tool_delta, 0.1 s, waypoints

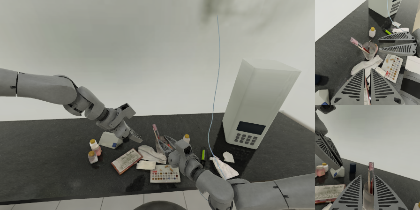R 30 491 484, -50 17 85, 85 -11 52, 31. L -89 477 475, 49 82 30, 53 0 -85, 15. Base. Camera 650, 0 50 86, 100 -1 0

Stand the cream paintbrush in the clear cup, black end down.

R510500470499500500510 L500500501500501501501 B499500499
